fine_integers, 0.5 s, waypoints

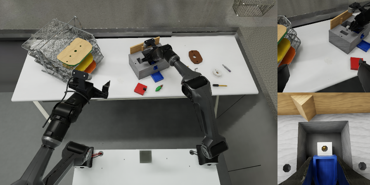R 554 -51 80, 51 24 -83, 42 -91 -1, 30. L 252 207 291, 84 -27 -46, -32 -95 -3, 100. Camera -141 47 895, 49 -2 -87, -3 -100 1
55441,-5061,8038,-28119,-6248,-8670,2960,25164,20713,29122,25341,-4358,15439,9980

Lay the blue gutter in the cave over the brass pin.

55535,-4808,7235,-28337,-6300,-8099,1951,25165,20716,29107,25313,-4332,15461,9980
